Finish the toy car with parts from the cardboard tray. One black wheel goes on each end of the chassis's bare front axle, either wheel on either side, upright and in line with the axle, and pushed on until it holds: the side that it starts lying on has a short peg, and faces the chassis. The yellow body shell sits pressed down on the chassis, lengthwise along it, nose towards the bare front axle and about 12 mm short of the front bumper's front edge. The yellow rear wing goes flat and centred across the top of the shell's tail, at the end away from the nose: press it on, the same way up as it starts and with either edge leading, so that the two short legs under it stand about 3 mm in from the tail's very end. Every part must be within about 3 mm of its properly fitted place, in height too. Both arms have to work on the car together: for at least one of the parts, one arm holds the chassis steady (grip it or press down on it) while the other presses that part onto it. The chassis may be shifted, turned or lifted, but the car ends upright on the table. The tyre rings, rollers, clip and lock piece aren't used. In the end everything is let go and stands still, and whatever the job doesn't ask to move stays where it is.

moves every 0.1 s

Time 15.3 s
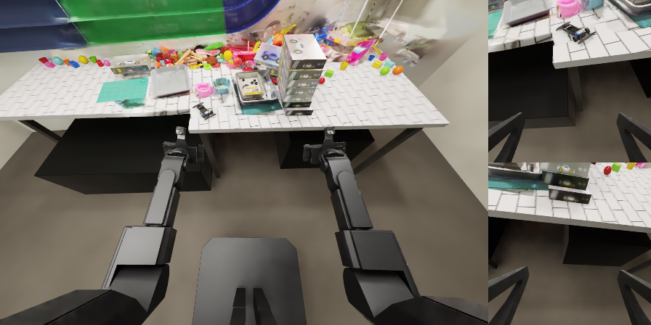C560 R577632345511553584599484498099e581607227 L441634347492554584599515500099e433607229

R497500502500499500500e501500502
R488499505499496501500e503499506 L498502498
R476497512499492501500e506497514 L498502498
R464493519500487501500e510494523 L499502499
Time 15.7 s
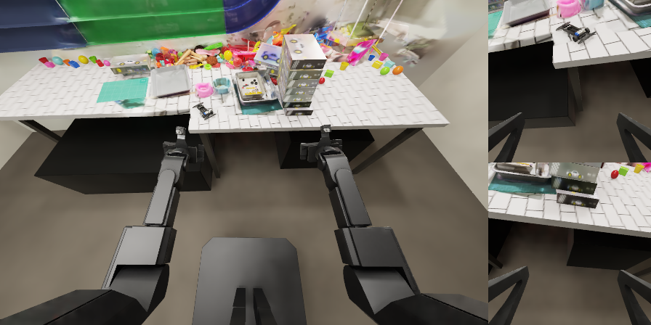C560 R571630348504553585599485504099e583606231 L441634347492554584599515500099e433607229

R457494521499483501500e514491530
R452496520497481500500e516488534
R448498517496479498500e518485539
R446499514495477497500e519481543
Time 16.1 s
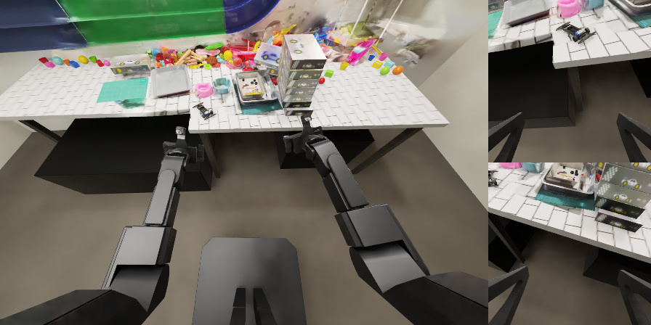C560 R550626356480554582594487531099e589601244 L440634346492554584599515500099e433607229

R450503508494476494500e520477544
R458507503493476492500e520472545
R468513497491476490500e521468545
R480518493489477488500e521464544
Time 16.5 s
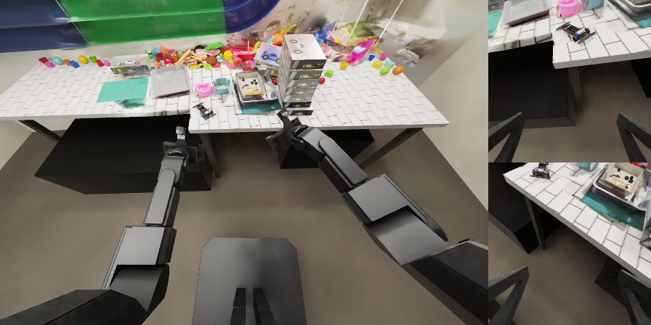C560 R532627357458563565576485563099e596590261 L440634346492554584599515500099e433607229

R495522491488480486500e520460542
R511524490488482484500e520457538
R526526489487485483500e519455534
R541525490487489482500e518454530
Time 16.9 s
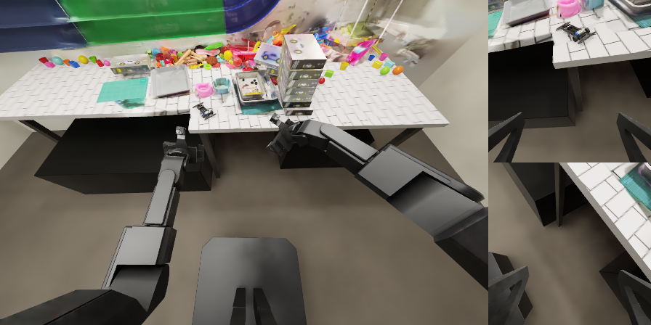C560 R533634352457580542554486583099e604574276 L440634346492554584599515500099e433607229

R554522490487491482500e518454526
R564518491487494482500e517454521
R572513493487497482500e515456517
R575507493488499483500e514458513
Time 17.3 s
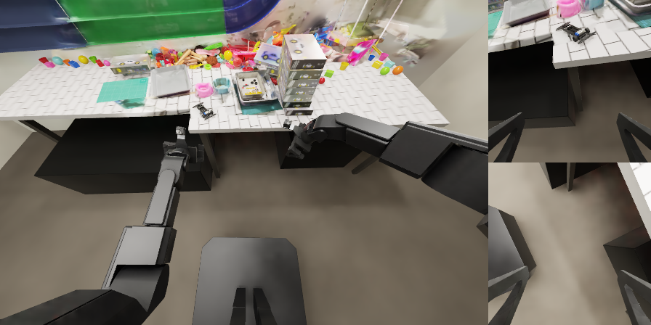C560 R554638348471593522543492590099e610556285 L440634346492554584599515500099e433607229

R577502494489502484500e513460510
R576499493490503486500e512463506
R572495494491504487500e510468504
R565493493492505489500e509473502
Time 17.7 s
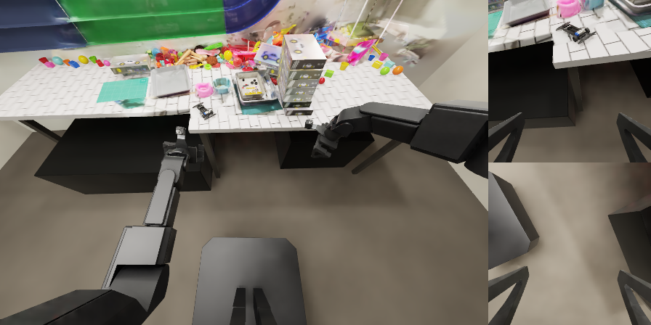C560 R579637345486599509545498589099e614542287 L440634346492554584599515500099e433607229

R556492494494505491500e508477500
R547493494495504492500e507482499
R536495495497503494500e505487499
R523497497498503496500e503492499
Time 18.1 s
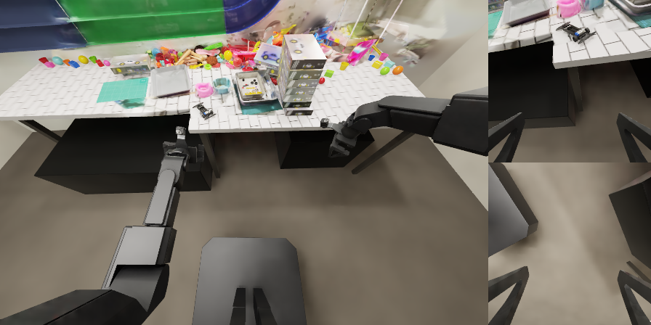C560 R594634343494600504549499587099e616536287 L441634346492554584599515500099e433607229

R514499497498502498500e502496499
R507500498
R507501499
R506501499
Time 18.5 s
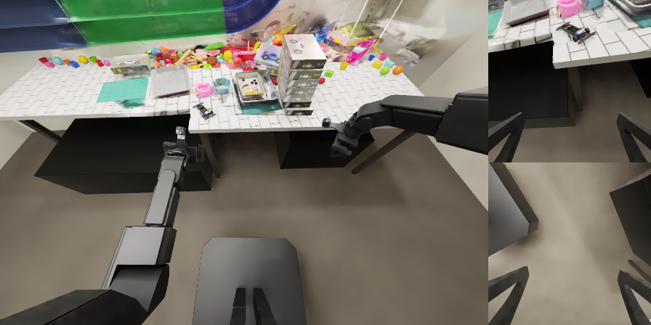C560 R595633342494600504549500587099e617535287 L441634346492554584599515500099e433607229

R506501499
R505501499
R504500500
R503500500
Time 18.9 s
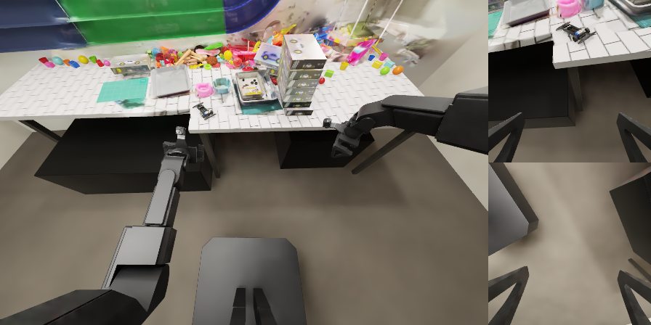C560 R596634342495600503550500587099e617535287 L441634346492554584599515500099e433607229

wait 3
B504500505
B508501511
B512501516
B515501519
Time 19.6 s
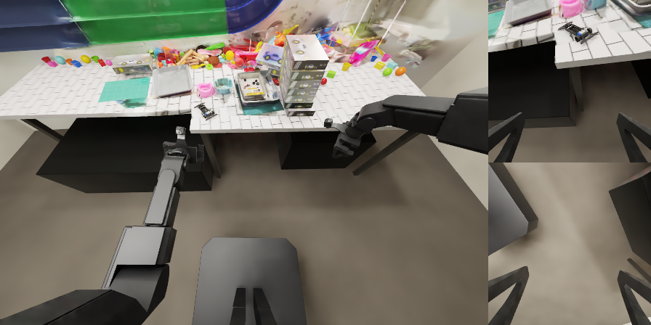C560 R596634343495600503550500587099e616535288 L440634347491554584599515500099e433607229

R497500500 B516502520
R497500500 B516502520
R497500500 B516502520
R497500500 B516502520
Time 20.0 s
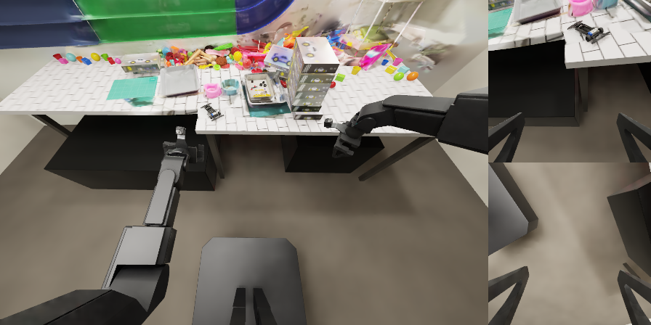C559 R597631348495600503549500587099e617532293 L440631352491554584599515501099e434605234

R498500500 B516502520
B516503520
B516503520
B517503520
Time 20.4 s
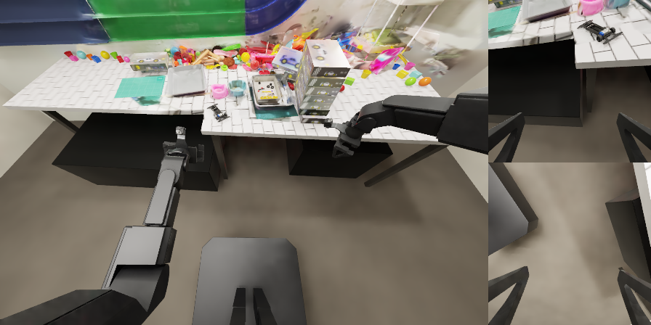C560 R596634346495600503549500587099e617535291 L440634349491554584599515501099e433608231

B517502520
B517502519
B516502519
B516502520
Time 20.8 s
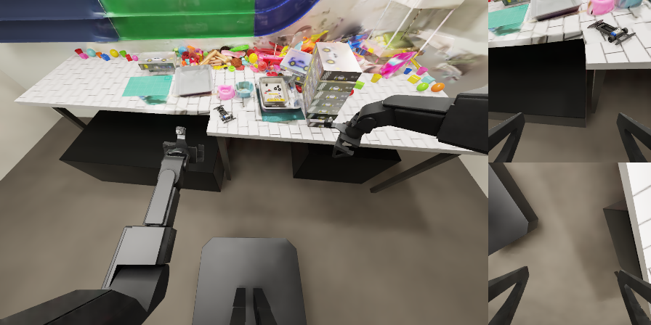C560 R597636343495600503550500586099e617537287 L441636347492554584599515500099e433610230

B516503520
B516503520
B517503520
B517502520
